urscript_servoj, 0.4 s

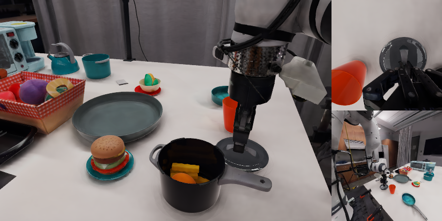R joints 5 21 7 -150 -15 172 26, 400 107 42, 0 0 -100, -1 100 0, 12. Camera 387 499 339, 37 -78 -50, -91 -41 -2
servoj([0.0890, 0.3683, 0.1184, -2.6256, -0.2656, 2.9980, 0.4523])
rq_move(219)

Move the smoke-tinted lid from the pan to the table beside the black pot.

servoj([0.0852, 0.3627, 0.1220, -2.6314, -0.2633, 2.9914, 0.4496])
rq_move(255)
